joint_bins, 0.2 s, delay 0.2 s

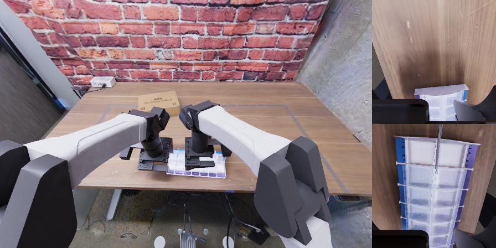R joints 31 137 121 -75 0 120, 398 31 34, -1 0 -100, -100 -2 1, 74. L joints -16 115 87 -55 -2 -103, 389 95 39, 12 0 -99, 99 -7 12, 74. Camera 109 21 544, 69 2 -73, 2 -100 -2

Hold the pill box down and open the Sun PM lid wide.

128 128 124 129 129 128 255 128 130 128 130 128 128 255
